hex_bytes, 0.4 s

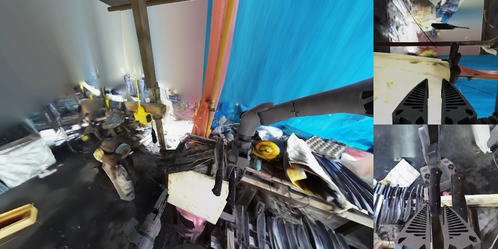R 242 540 351, -9 98 -20, -92 -1 38, 38. L -112 622 320, 31 6 95, 2 -100 6, 37. Base. Camera 563, 0 50 87, 100 0 0

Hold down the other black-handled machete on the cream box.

86185E6A47E183D85F9B988C9AC85780370080BAEA800800800
